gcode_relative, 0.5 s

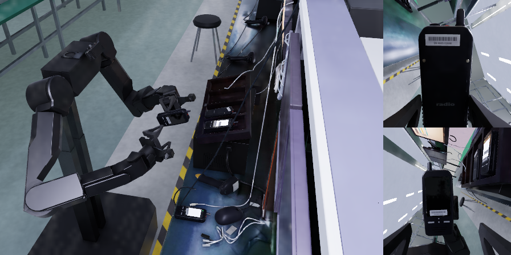R 506 -143 328, 34 93 10, 33 -2 -95, 76. L 500 -27 339, 20 -98 6, -35 -1 94, 53. Base. Camera 806 -1116 1143, -16 78 -61, 98 20 0

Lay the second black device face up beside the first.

T1 G91 G1 X-0.5 Y8.0 Z8.3 A0.3 B-1.0 C0.5 S76.5
T2 G91 G1 X-1.3 Y-3.1 Z1.0 A-0.5 B0.1 C-0.2 S12.8
